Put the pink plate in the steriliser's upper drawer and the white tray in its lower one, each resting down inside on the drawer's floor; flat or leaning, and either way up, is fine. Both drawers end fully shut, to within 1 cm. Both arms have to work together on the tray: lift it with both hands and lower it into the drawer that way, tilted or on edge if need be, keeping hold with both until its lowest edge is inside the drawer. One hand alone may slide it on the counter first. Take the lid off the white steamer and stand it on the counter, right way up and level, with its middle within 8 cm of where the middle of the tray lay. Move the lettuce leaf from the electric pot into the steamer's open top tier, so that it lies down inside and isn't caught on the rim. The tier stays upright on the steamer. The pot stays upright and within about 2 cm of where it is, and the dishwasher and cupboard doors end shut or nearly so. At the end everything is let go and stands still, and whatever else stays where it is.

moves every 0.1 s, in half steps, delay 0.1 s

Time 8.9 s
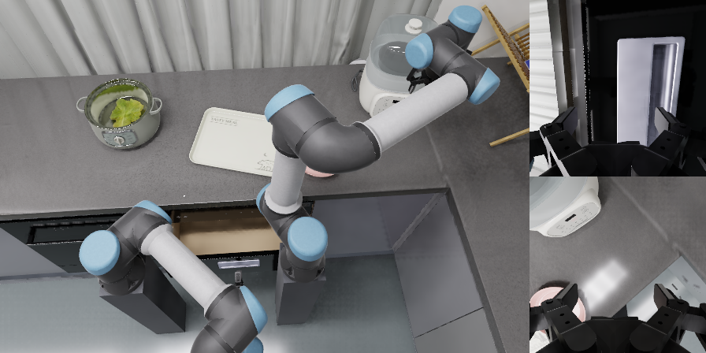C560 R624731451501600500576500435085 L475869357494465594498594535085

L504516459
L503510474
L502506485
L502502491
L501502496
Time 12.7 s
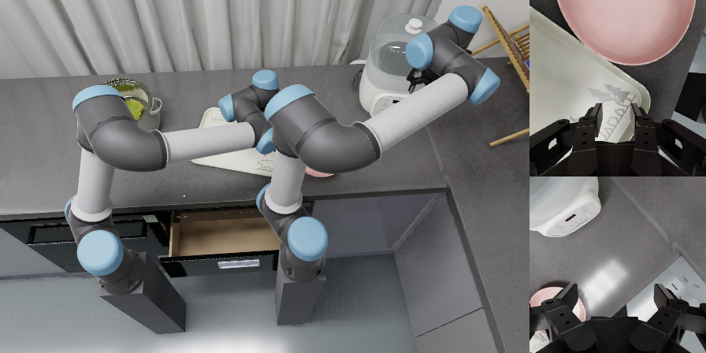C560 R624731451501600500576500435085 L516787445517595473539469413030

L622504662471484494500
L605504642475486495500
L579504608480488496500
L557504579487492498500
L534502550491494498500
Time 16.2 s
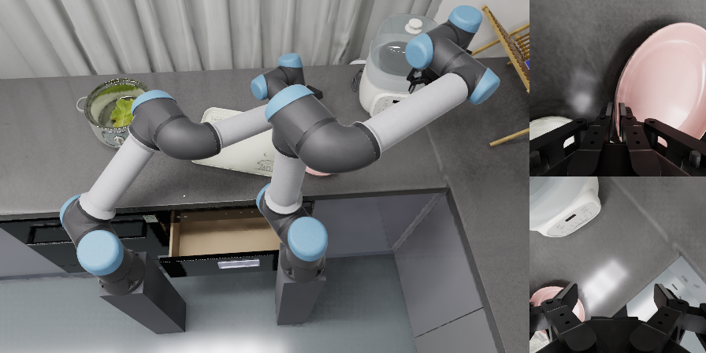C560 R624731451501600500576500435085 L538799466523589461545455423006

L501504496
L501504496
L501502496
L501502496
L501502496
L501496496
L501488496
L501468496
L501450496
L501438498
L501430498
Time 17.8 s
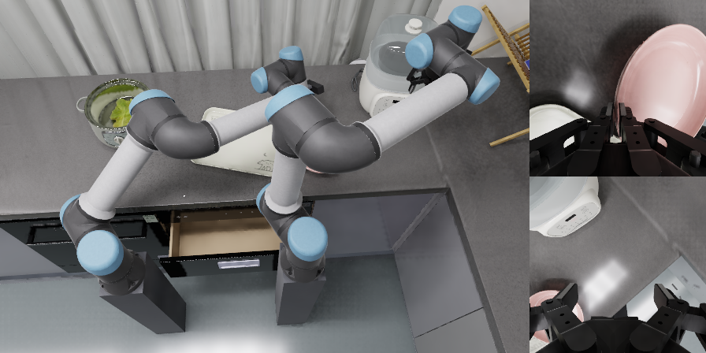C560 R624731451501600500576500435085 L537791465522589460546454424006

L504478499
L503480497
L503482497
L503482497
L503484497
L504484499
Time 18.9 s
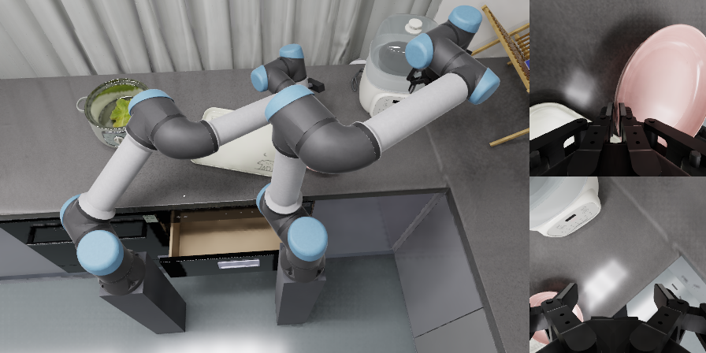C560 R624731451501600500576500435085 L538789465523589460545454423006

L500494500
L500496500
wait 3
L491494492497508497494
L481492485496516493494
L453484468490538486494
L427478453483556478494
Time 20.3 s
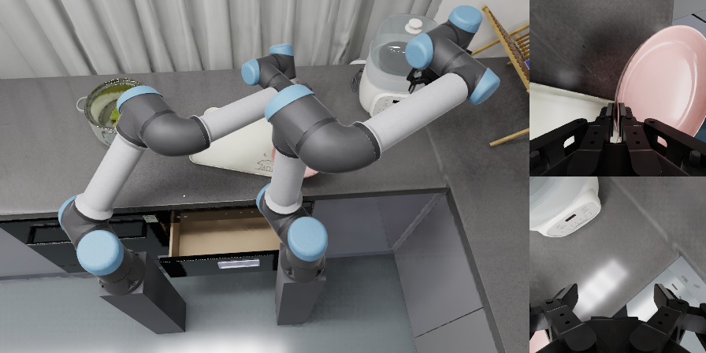C560 R624731451501600500576500435085 L524784455516581443505442419006

L358468382471596465494
L355472364472590469494
L352478348475586472494
L355488331478574477494
L359500317482564482494
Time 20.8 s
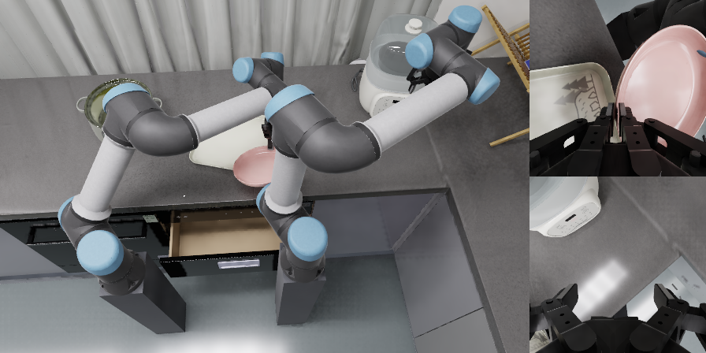C560 R624731451501600500576500435085 L503779437497570429458435437006

L368514306488552487494
L377528299490544488494
L387544298493542483494
L393558298491544478494
L400570309488554466494
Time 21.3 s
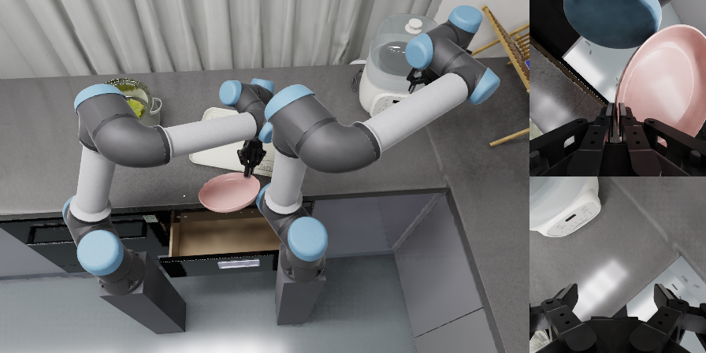C560 R624731451501600500576500435085 L485781408483566427438435456006

L407578317485562457494
L416582339479572444494
L424584358475582437494
L433582382473588431494
L441580401470592428494
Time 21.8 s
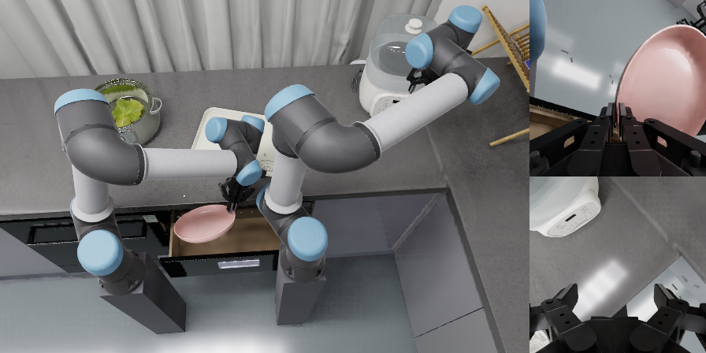C560 R624731451501600500576500435085 L471792382474566429414451486006

L446578418471594425494
L452578431471596425494
L455580442473598425494
L460582450475598424494
L463588459477598423494
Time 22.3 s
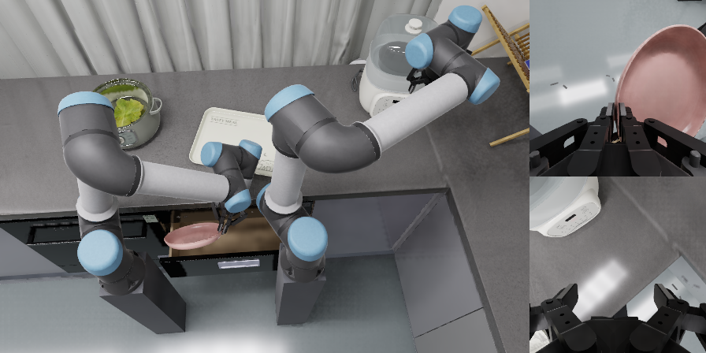C560 R624731451501600500576500435085 L463805369466568435409493541006

L467594466481598424494
L473606479490596426494
L478620488501590427494
L488636508518576436494
L497650526533560444494
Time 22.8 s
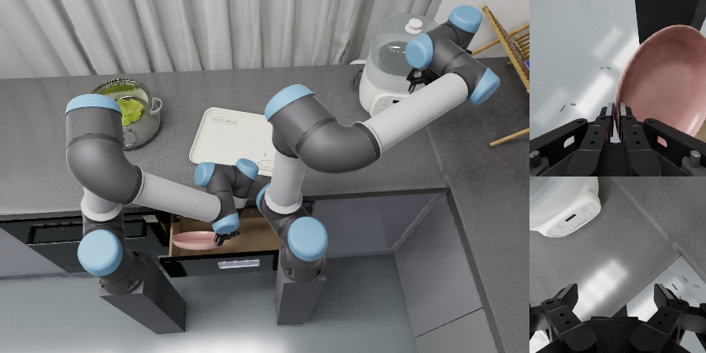C560 R624731451501600500576500435085 L459820365466579449443526578006

L511660549554532459494
L521664569568506469494
L530664585582478481494
L533660596589456490494
L535654602592438499494
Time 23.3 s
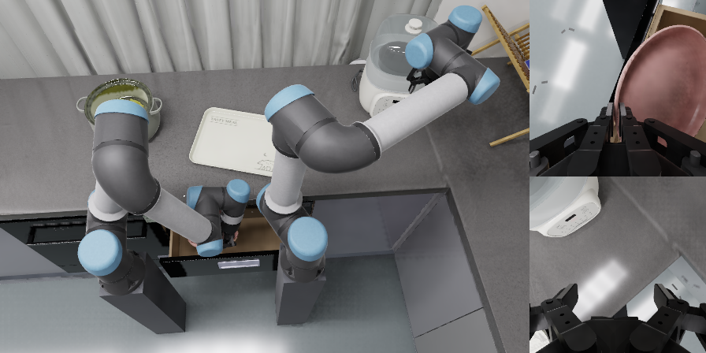C560 R624731451501600500576500435085 L462841373477594476456511589006

L534652605591426504494
L524654601586418509494
L519658599581414513494
L510658587570418517494
L500656577560422518494
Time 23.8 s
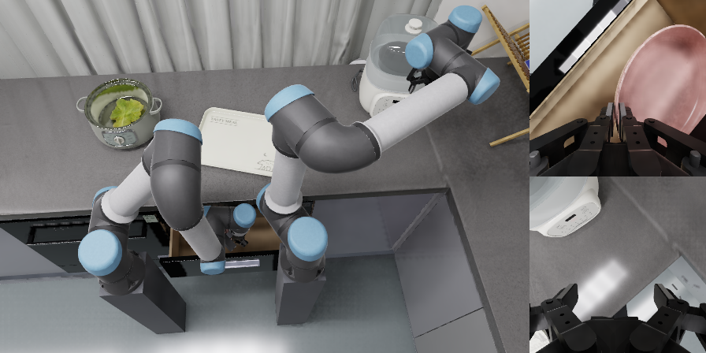C560 R624731451501600500576500435085 L467864388476596512427473563006

L489646562543434518494
L481634548531444520494
L477614536520456517494
L475598526513464515494
L479574519508474512494
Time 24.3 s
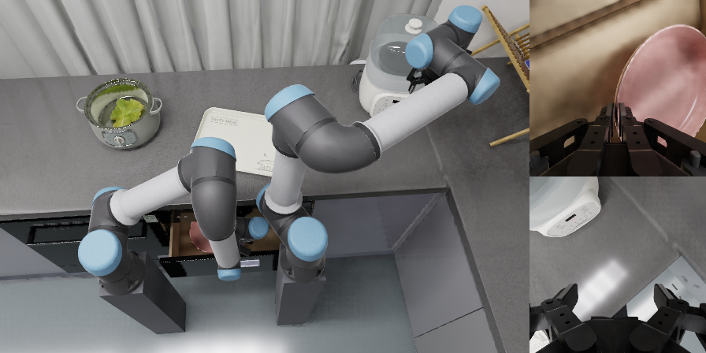C560 R624731451501600500576500435085 L467884397462589523415456528006

L481556512505480509494
L484538509502488508494
L487524504501492504494
L489516503
L490512501
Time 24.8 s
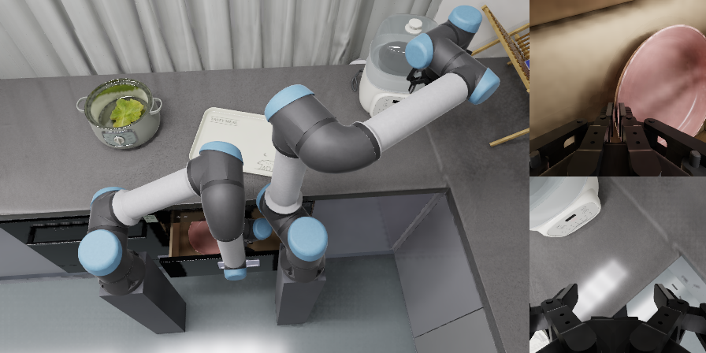C560 R624731451501600500576500435085 L466891399456587521414452519006

L490508501
L492508500
L492508500
L492508500
L492508500499500502514
L492506500
L492506500
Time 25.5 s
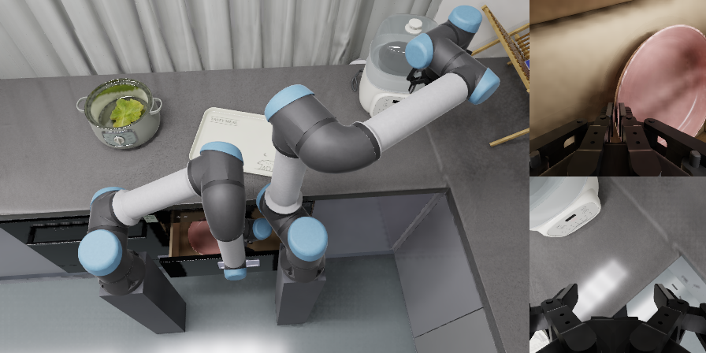C560 R624731451501600500576500435085 L465891399456587521414452518006

L494506500
L494504500501500502493
L494504500501500502487
L494504500501500502487
L494504500501500502487
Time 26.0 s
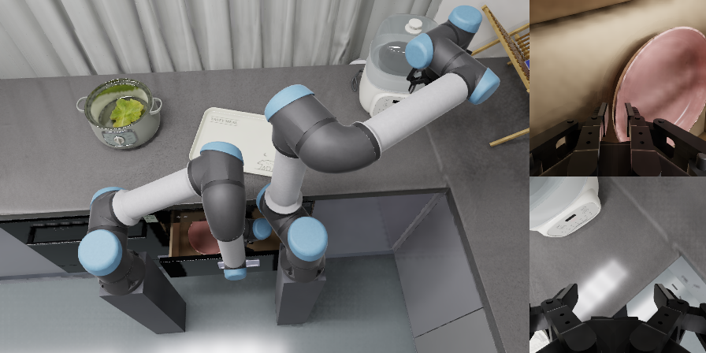C560 R624731451501600500576500435085 L465892399456587521414452518014

L494504500
L496504499
L496504499
L498502501
hold
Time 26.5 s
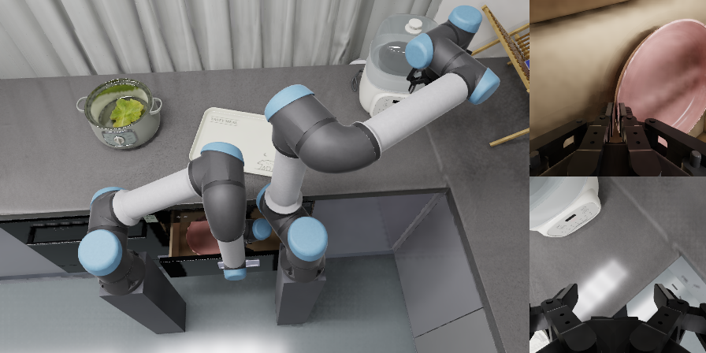C560 R624731451501600500576500435085 L464892399455587521414451518007

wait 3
L502498499500500500510
L502494499500500500510
L509474495499500498512
L517454493499500498512
L526414482500496487500
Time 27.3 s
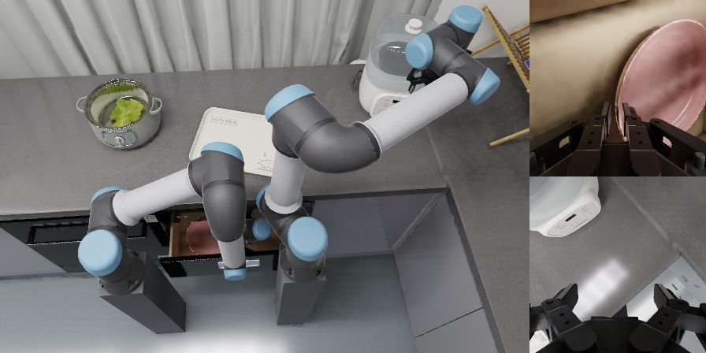C560 R624731451501600500576500435085 L464891399455587521415451518016

L532382474501492477500
L532344459502482460491
L531316445504476444490
L529300429503468441486
L527290417500462439486
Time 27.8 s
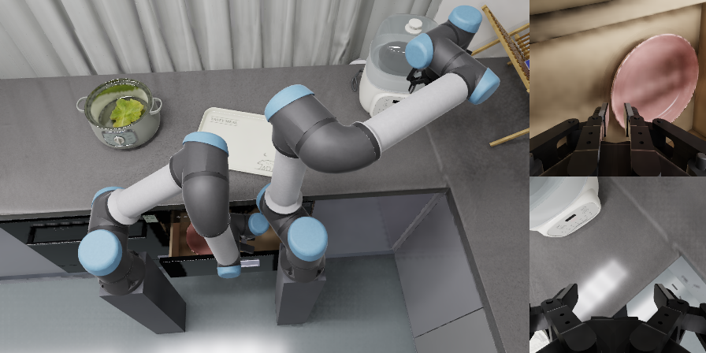C560 R624731451501600500576500435085 L468874395466592520408463512015

L525312390507464446490
L523336370513468452493
L522390345532480459500
L521436327548490467500
L517496342570498475500
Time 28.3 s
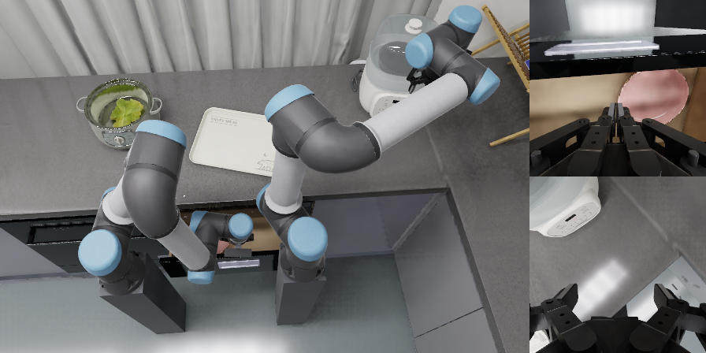C560 R624731451501600500576500435085 L472848378488597523401488495002

L514540360585502483500
L512568400589502490500
L507584433589504496498
L504570478568504498498
L502552512548502498498
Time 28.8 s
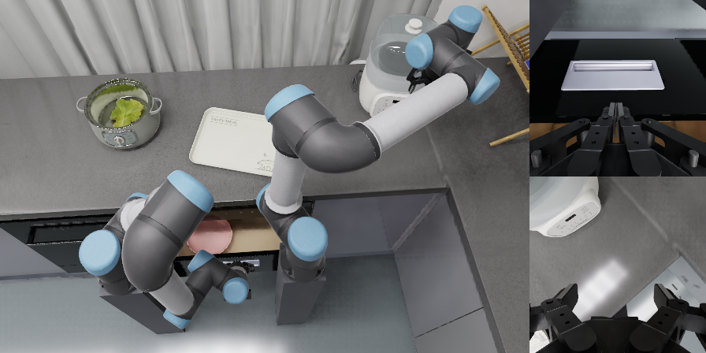C560 R624731451501600500576500435085 L474855359494578563400498492002

L499532551529502500498
L495518579515502500498
L492508611508500500498
L489504637
L485500659
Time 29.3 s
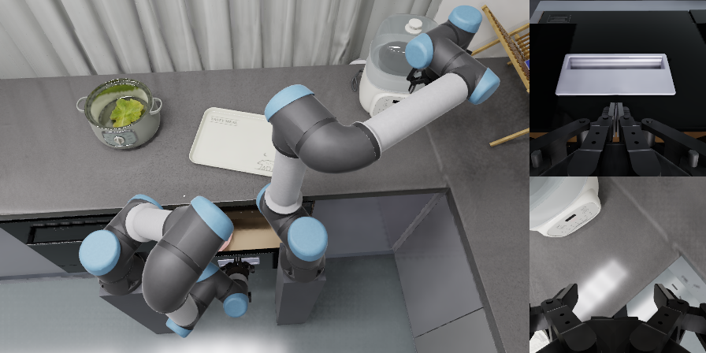C560 R624731451501600500576500435085 L474859369495569572400500493002

L484500674
L483498666
L485498657
L486498626
L488498600
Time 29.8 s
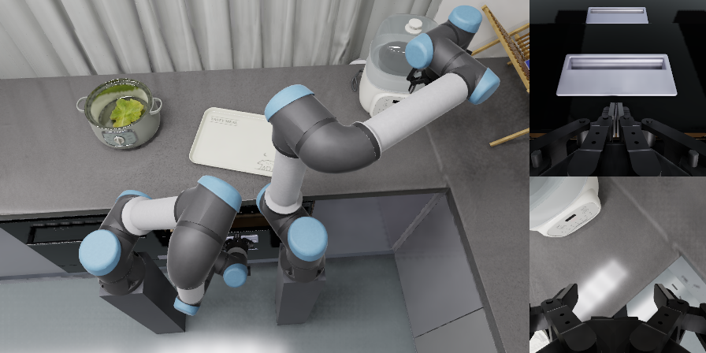C560 R624731451501600500576500435085 L473859390495569572400500493002

L490498570
L492498548
L495498531
L495498518
L497500509
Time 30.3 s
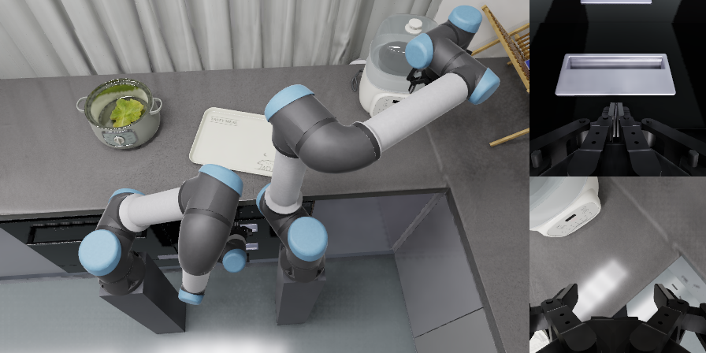C560 R624731451501600500576500435085 L472859401494569572400500493002

L497500505
hold
hold
hold
L494514493500502506514
L490528482502502514500
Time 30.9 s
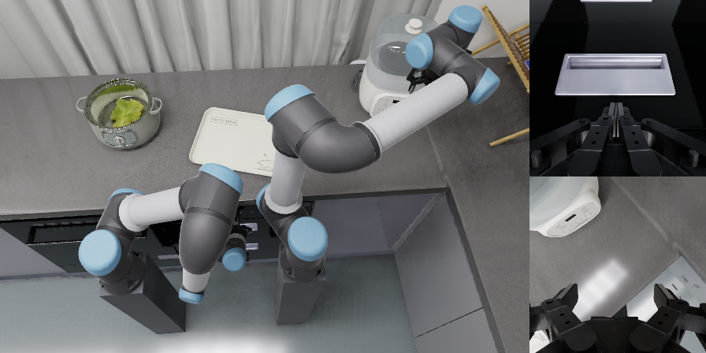C560 R624731451501600500576500435085 L471859401494569572400500493002

L478568456505504532512
L471604431511506549512
L463638411516510566512
L457660400519512578509
L457672400524514587522
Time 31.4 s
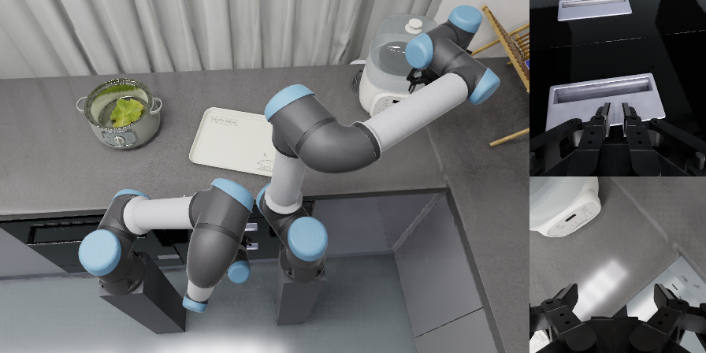C560 R624731451501600500576500435085 L468870395484564575402482495014

L458678404526514592522
L467674420531516595525
L476670434534520598522
L490656459538522599523
L500646479540524599521
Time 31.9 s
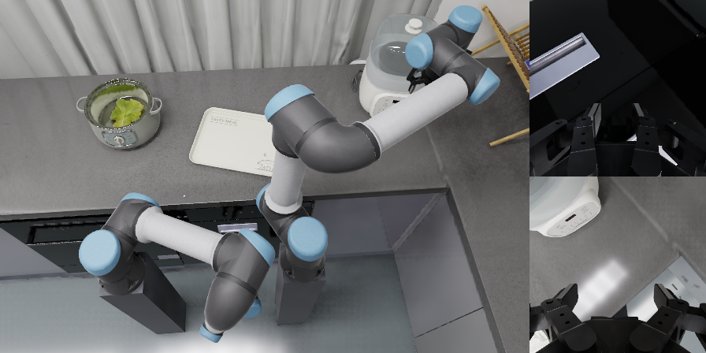C560 R624731451501600500576500435085 L463899381464537586424435496044

L513630500544528597522
L522618516545530595520
L530604531545530593520
L536594541546532591518
L539584547543530585517
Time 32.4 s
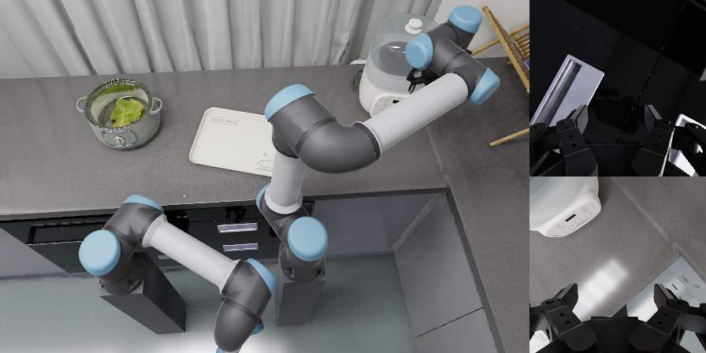C560 R624731451501600500576500435085 L465916382467502594459410487065

L540576550541530580514
L537564545535526569512
L533554540530522558510
L524540530523516543506
L520528523516512533505
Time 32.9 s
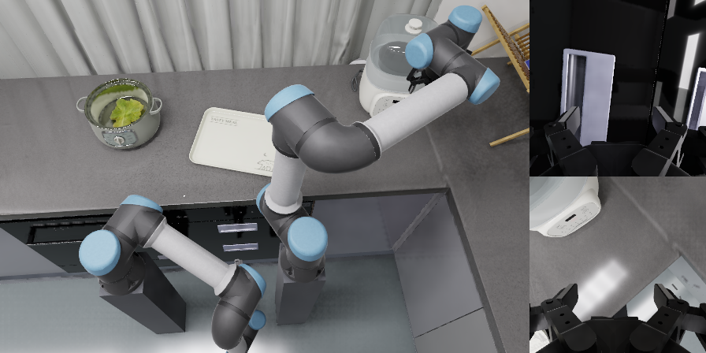C560 R624731451501600500576500435085 L470928390487471595495405470083

L513516515510508520500
L509508508506504513500
L505504503504502507500
hold
hold
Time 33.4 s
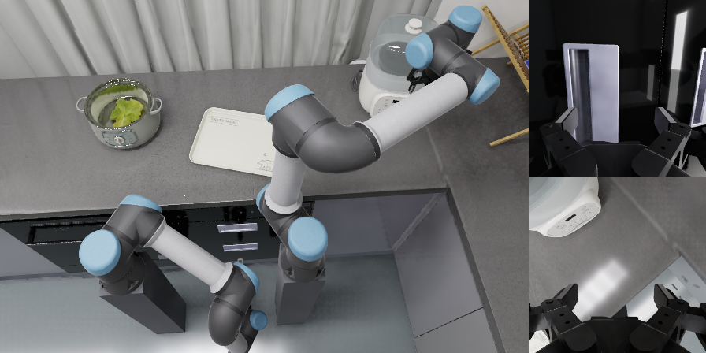C560 R624731451501600500576500435085 L472930392493466594502406466085

hold
hold
hold
hold
hold
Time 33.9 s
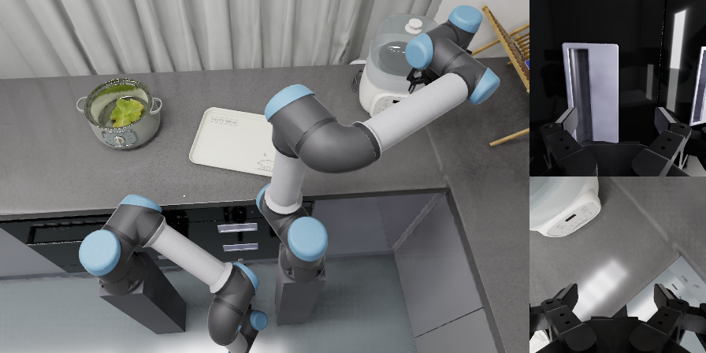C560 R624731451501600500576500435085 L472931391493465594503406466085

L501494510
L501490523
L500486535
L501482544
L501480546
L502480548
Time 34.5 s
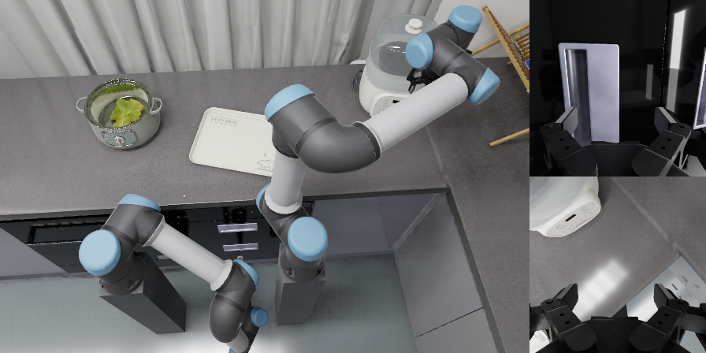C560 R624731451501600500576500435085 L471929395493465593503406465085

L503480545
L503480543
L503482537
L504484532
L505486524
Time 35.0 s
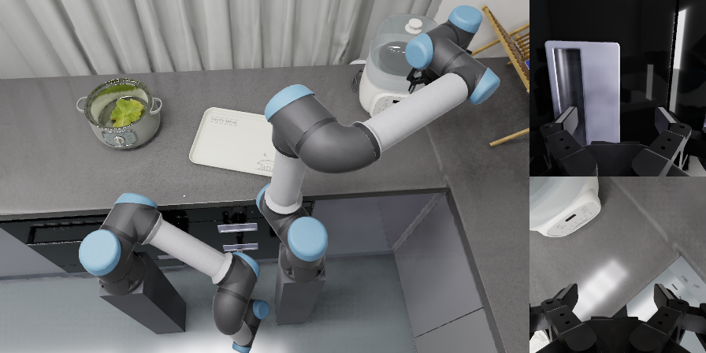C560 R624731451501600500576500435085 L471927402493465593503406465085

L506486519
L506486513
L507486508
L500500500
hold
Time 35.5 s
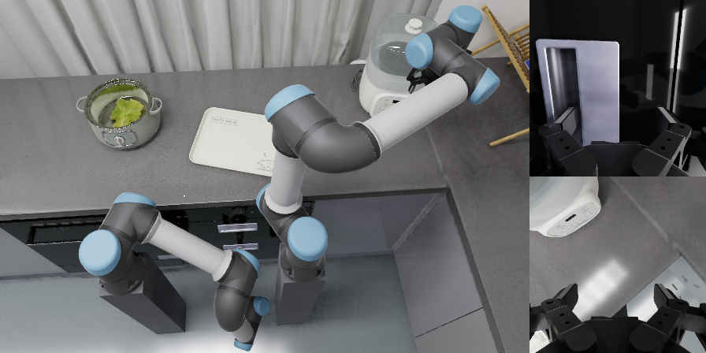C560 R624731451501600500576500435085 L470926404493465593503406465085

hold
L501500498
L501498498
L503496497
L505494496
L506494498
